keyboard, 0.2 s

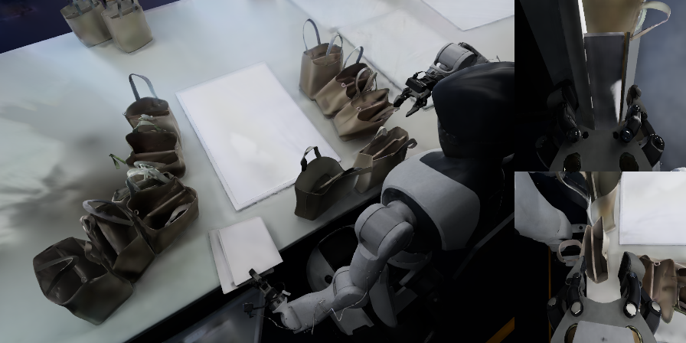R 584 839 775, -58 71 -39, -47 10 88, 62. L -34 1224 216, -70 -14 70, 10 -99 -10, 92. Camera 1257, 0 86 50, 100 0 0

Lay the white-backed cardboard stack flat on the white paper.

L> x4
